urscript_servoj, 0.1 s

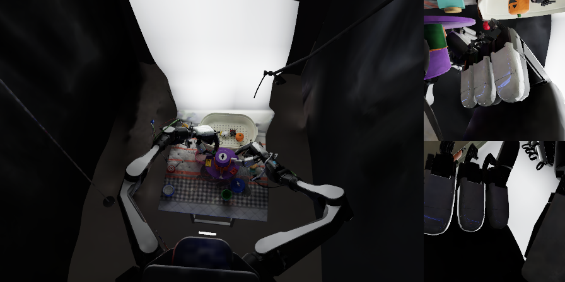R joints -45 -57 66 18 29 -7, 459 -116 101, 5 100 -1, -96 6 26, 39, tips 35 103 72, 38 39 77, 22 74 7, 37 72 -7, 50 71 -23. L joints 22 -90 119 79 -52 -44, 490 -1 90, -64 -59 -50, 68 -73 0, 19, tips 25 -93 77, 25 -47 78, 19 -76 9, 34 -74 0, 49 -77 -18. Camera -94 -8 1162, 52 1 -86, 4 -100 1
servoj([-0.7785, -0.9985, 1.1516, 0.3082, 0.5145, -0.1282]) # right
rq_move(149) # right
set_thumb([0.035, 0.103, 0.072]) # right
set_index([0.038, 0.039, 0.077]) # right
set_middle([0.022, 0.074, 0.007]) # right
set_ring([0.037, 0.072, -0.007]) # right
set_little([0.050, 0.071, -0.023]) # right
servoj([0.3873, -1.5790, 2.0686, 1.3818, -0.9115, -0.7678]) # left
rq_move(204) # left
set_thumb([0.025, -0.093, 0.077]) # left
set_index([0.025, -0.047, 0.078]) # left
set_middle([0.019, -0.076, 0.009]) # left
set_ring([0.034, -0.074, 0.000]) # left
set_little([0.049, -0.077, -0.018]) # left

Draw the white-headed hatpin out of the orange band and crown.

servoj([-0.7937, -1.0366, 1.1587, 0.3379, 0.5341, -0.1596]) # right
rq_move(166) # right
set_thumb([0.035, 0.104, 0.072]) # right
set_index([0.037, 0.038, 0.078]) # right
rq_move(255) # left
